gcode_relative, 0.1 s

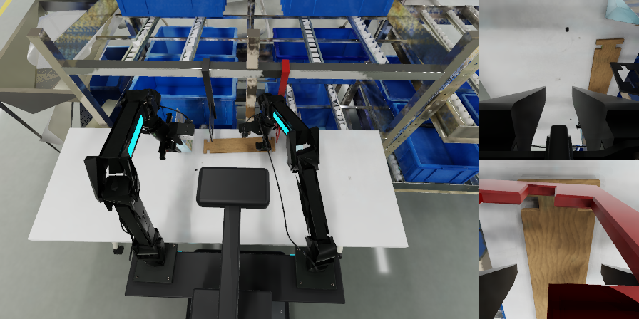R 484 -74 38, -1 24 -97, -100 -6 -1, 83. L 339 205 220, 0 -34 -94, 100 1 0, 29. Camera -115 -28 1004, 46 3 -89, 3 -100 -1

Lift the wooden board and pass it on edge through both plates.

T1 G91 G1 X0.3 Y0.9 Z-3.8 A0.0 B0.0 C0.0 S83.5
T2 G91 G1 X0.0 Y0.0 Z0.0 A0.0 B0.0 C0.0 S29.5
